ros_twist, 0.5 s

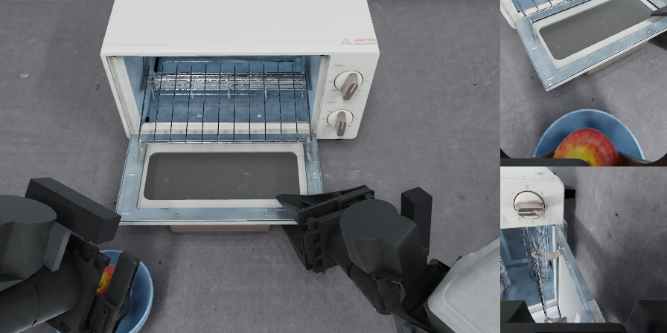R 301 -44 42, 86 30 -42, -40 -13 -91, 38. L 191 186 48, 57 -36 -74, -53 -85 0, 66. Camera -26 17 594, 59 -3 -81, -4 -100 0

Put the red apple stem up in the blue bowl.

right_twist: {linear: {x: 0.000, y: 0.000, z: 0.000}, angular: {x: 0.00, y: 0.00, z: 0.00}}
right_gripper: {position: 0.040}
left_twist: {linear: {x: 0.001, y: -0.001, z: -0.008}, angular: {x: 0.00, y: 0.00, z: 0.00}}
left_gripper: {position: 0.056}
